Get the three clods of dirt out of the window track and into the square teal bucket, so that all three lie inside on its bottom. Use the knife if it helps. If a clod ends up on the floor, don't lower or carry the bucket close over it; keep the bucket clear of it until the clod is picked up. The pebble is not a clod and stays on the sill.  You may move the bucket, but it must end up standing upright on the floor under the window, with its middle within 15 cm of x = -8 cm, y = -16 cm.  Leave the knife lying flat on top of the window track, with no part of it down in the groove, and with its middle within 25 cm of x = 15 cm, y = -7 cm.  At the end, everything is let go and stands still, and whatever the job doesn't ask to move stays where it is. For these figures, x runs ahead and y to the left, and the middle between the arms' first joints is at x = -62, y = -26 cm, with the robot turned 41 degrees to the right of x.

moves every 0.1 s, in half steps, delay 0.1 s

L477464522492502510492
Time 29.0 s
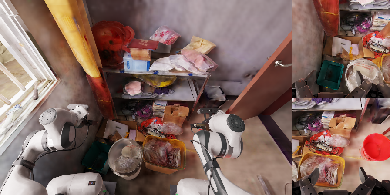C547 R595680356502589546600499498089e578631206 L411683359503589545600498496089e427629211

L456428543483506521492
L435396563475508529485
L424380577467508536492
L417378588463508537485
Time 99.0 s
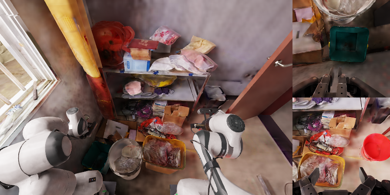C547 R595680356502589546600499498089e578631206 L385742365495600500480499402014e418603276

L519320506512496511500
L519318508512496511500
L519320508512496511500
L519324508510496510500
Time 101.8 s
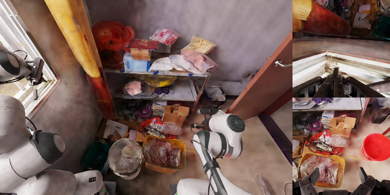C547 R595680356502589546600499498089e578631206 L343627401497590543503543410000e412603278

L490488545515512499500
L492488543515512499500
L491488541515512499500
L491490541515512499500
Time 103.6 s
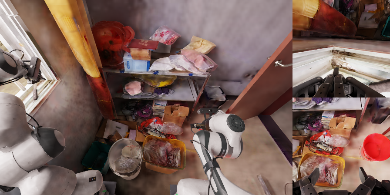C547 R595680356502589546600499498089e578631206 L339626406500587549501549413000e410604282

L503494515504506501500
L502496509
L501496506
L502496502
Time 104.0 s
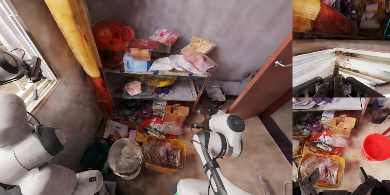C547 R595680356502589546600499498089e578631206 L340626408501586550499550414000e410604283

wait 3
L502512502
L503524505
L505538507
L507548506
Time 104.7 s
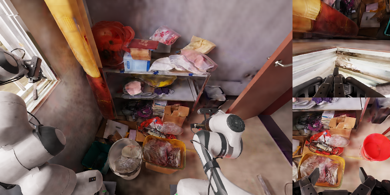C547 R595680356502589546600499498089e578631206 L339627408501586550498550414000e410604283

L510548508
L516546510
L517532514
L517522518
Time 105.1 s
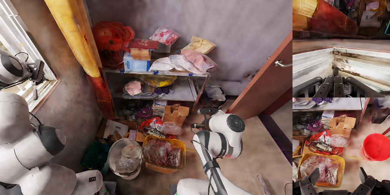C547 R595680356502589546600499498089e578631206 L339633410501586550499550414000e410604284

L516514522
L513510525
L512508521
L507506516
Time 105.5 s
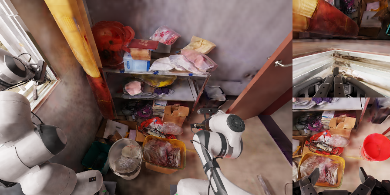C547 R595680356502589546600499498089e578631206 L340635413501586550498550414000e410604285

L502504511
L501504506
L499506504
L500508502
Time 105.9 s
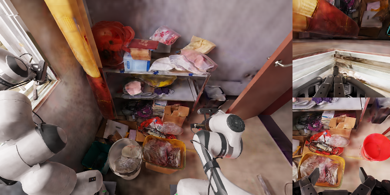C547 R595680356502589546600499498089e578631206 L339636414501586550498550414000e410604286

L500510500
L500514498
L501516496
L501514496
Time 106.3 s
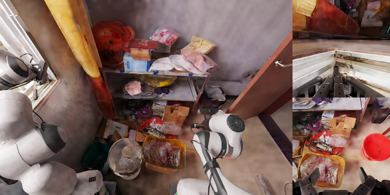C547 R595680356502589546600499498089e578631206 L339637414501586550498550414000e410605286

L503512495
L503510495
L503508495
L505508495
L505508495
L505508495
L505506495
L505506495
L505506495
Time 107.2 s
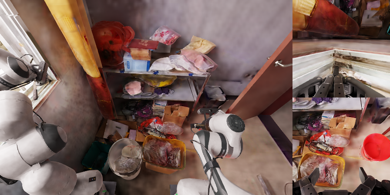C547 R595680356502589546600499498089e578631206 L339637414501586550498550414000e410605286

L505504495
L505504495
L506504493
L506504493
L505504489498500500500
L502504484492500498500
L500504480488500499500
L497502475484500498500
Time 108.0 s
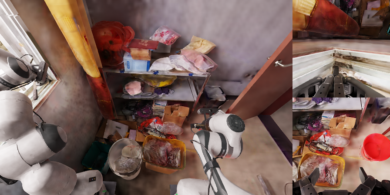C547 R595680356502589546600499498089e578631206 L339637414501587550498550413000e409605286

L494502472480500500500
L490502473477500501500
L488502473473498502500
L490502471471498504500
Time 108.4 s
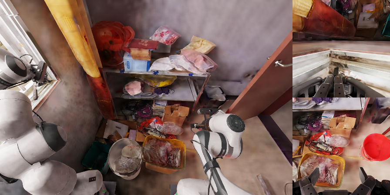C547 R595680356502589546600499498089e578631206 L339638411503589545497545411000e409605288

L488502471469496503500
L488502469469494503500
L488502469469494503500
L487500466469492503500
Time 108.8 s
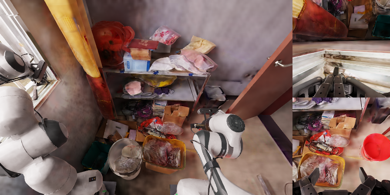C547 R595680356502589546600499498089e578631206 L339638408503594534495534406000e407606292

L487500466471492504500
L487500464472492504500
L487500464475492503500
L488500462477492503500
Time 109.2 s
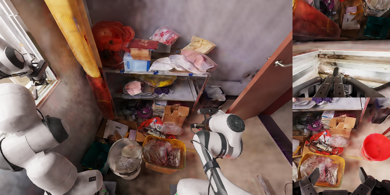C547 R595680356502589546600499498089e578631206 L339638404503597525494525403000e406608296

L488496462479490503500
L489494465479490503500
L493482474481492504500
L497468485483492504500
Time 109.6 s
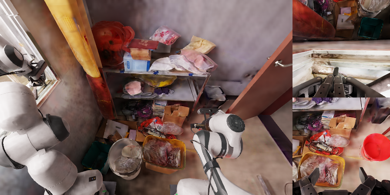C547 R595680356502589546600499498089e578631206 L339638400503598518495518402000e405609299

L499462485483492504514
L498460481482490506512
L496462472482490506524
L495462468482490506515
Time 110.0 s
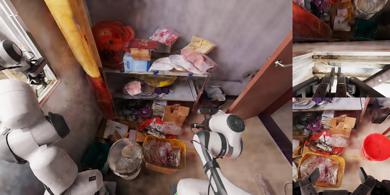C547 R595680356502589546600499498089e578631206 L341633399503599513494513401013e403611303

L492472472485490505513
L490480479489490506505
L489490485490490506500
L490496488491492504500
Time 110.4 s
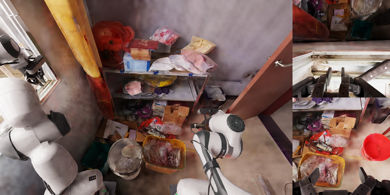C547 R595680356502589546600499498089e578631206 L341630397503599510494510401026e402612305

L490496488493492505500
L490496488493492505500
L493494486493492505500
L493494486493492505500
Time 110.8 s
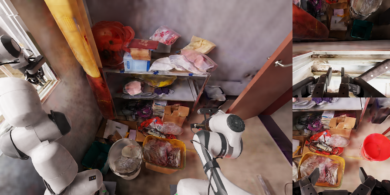C547 R595680356502589546600499498089e578631206 L341630397502599510494510401025e401613306

L493494486493492505500
L493494486493492505500
L493494484493492505500
L494496489495492503500
L494496490495492503500
L496498491495494503500
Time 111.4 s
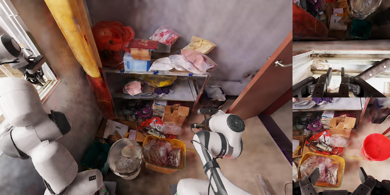C547 R595680356502589546600499498089e578631206 L340630397502600509495509401025e401613306

L496498491495494503500
L496496491495494503500
L496496491495494503500
L496496491496494501500
L496498491496494501500
L496498491496494501500
L498498491496494501500
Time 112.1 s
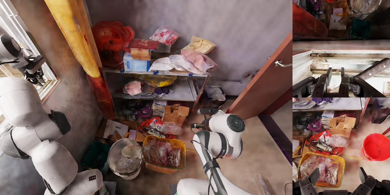C547 R595680356502589546600499498089e578631206 L340630396502600509496509400025e401613307

L498496491496494501500
L498496491496494501500
L497496493498494502500
L497496493498494502500
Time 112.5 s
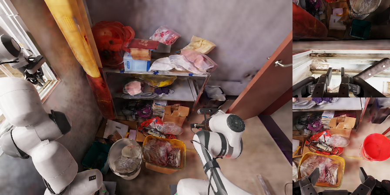C547 R595680356502589546600499498089e578631206 L340630396502600508496508400025e401613307

L497496493498494502500
L497496493498494502500
L497496493498494502500
L497496493498494502500
L497496493498494502500
L497498493
L499498494
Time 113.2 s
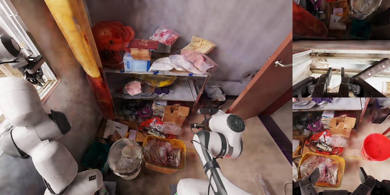C547 R595680356502589546600499498089e578631206 L340629396501600508497508400025e401613307

hold
hold
hold
L500510500
L501518504496500499500
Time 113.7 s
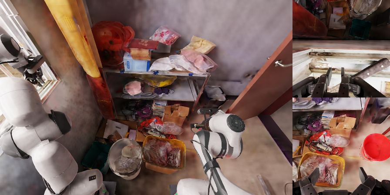C547 R595680356502589546600499498089e578631206 L340629395501600507498508400025e401614307

L500526508e500504508
L502532511494500499500
L500532510495500497500
L500530508
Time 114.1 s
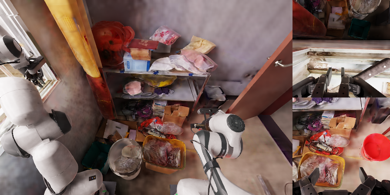C547 R595680356502589546600499498089e578631206 L339632396501600505498505400025e400614308

L499526504497502497500
L500522502
L500516500
L502516500
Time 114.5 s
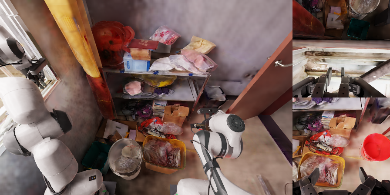C547 R595680356502589546600499498089e578631206 L338635397502600503499503400025e400615309

L502516500
L504516501
L503516503
L503516503e507490485
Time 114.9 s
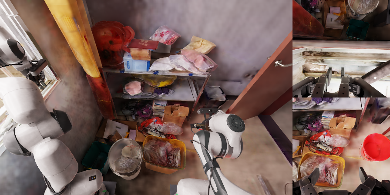C547 R595680356502589546600499498089e578631206 L338637397503600502499502400025e400615310

L502516502
L502512500
L502508500
L502508498
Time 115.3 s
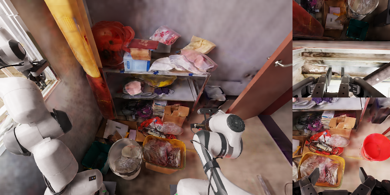C547 R595680356502589546600499498089e578631206 L338638397503600502499502400025e400615309

L502508498
L502508498e507490485
L502508498e507490485
L502508498
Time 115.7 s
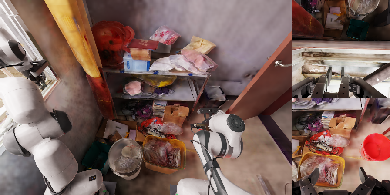C547 R595680356502589546600499498089e578631206 L338638397503600502499502400025e400615309

L502508498
L502508498
L502508498
L502508498
L503510495
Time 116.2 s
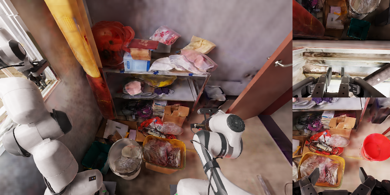C547 R595680356502589546600499498089e578631206 L338638398502600504499504400025e401614308

L503510495
L503510495e498500500
L503510497497502497474
L503510497497502497474
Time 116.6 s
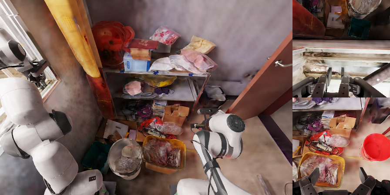C547 R595680356502589546600499498089e578631206 L338638397501600504499504400023e402613307

L503510497497502497477
L503510497497502497486
L503510497497502497493
L503510497497502497493
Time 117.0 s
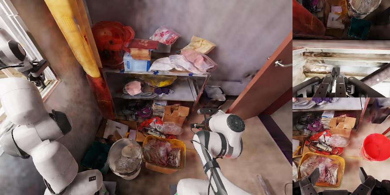C547 R595680356502589546600499498089e578631206 L338638397501600504498504400007e402613307

L503510497497502497493
L503510497
L503510497
L503510497
L503510497
L505492497
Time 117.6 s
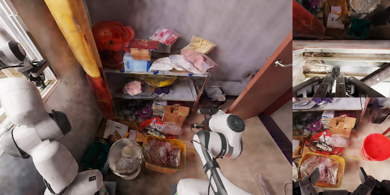C547 R595680356502589546600499498089e578631206 L338638397501600504498504400007e402613307

L509474496
L510444492506500499493
L503414495520498504493
L498420502521498507493
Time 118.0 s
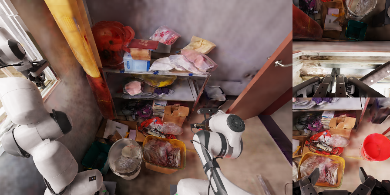C547 R595680356502589546600499498089e578631206 L340635395502600503497503400007e401613307

L500436500518498504493
L501456504514498503493
L500470510510500500493
L497478512510500500493
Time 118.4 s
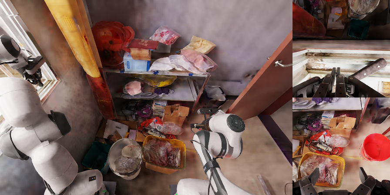C547 R595680356502589546600499498089e578631206 L340630394501600506498506400007e402612305

L497478512510500500493
L497478512510500500493
L497478512510500500493
L497478512510498500493
L497478512510498500493
L497478512510498500493
L497478512510498500493
L497478512510498500493
L496480509508498502493
L496482509508498502493
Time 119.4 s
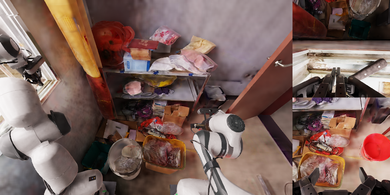C547 R595680356502589546600499498089e578631206 L340628394501600508498508400007e402612305

L498488508
L501492506
L499496506
L499496506
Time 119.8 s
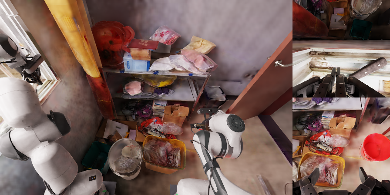C547 R595680356502589546600499498089e578631206 L340627395501600510498510401007e402612305

L501496506
L501496504
L499496504
L499496504
L499496504
L501496504
L501496504
L501496504
L501498504
L501498504
L501498504
L502498502
L502498502
L502498502
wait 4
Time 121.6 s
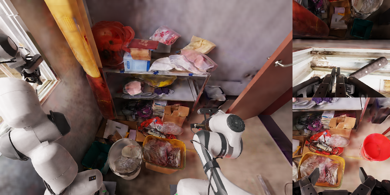C547 R595680356502589546600499498089e578631206 L339627395501599511498511401007e402612305

hold
hold
hold
hold
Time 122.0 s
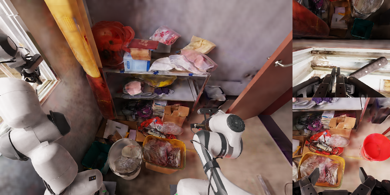C547 R595680356502589546600499498089e578631206 L339627395500599511498511401007e402612304

L532498495505500503493
L558494486510500508493
L586490474514500511493
L584492463510500510493
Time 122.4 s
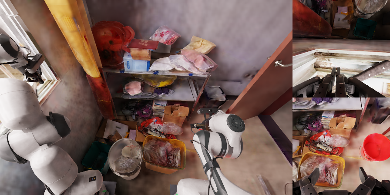C547 R595680356502589546600499498089e578631206 L344626397498599516499516401007e406609298

L588504452512500511493
L585520447512500513493
L587534448513500515493
L572534452509500514493
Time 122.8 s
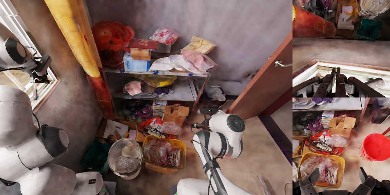C547 R595680356502589546600499498089e578631206 L356625393493597523499523403007e413604280

L562552452502502511493
L547568453496504509493
L540582458494504511493
L528570467494504511493
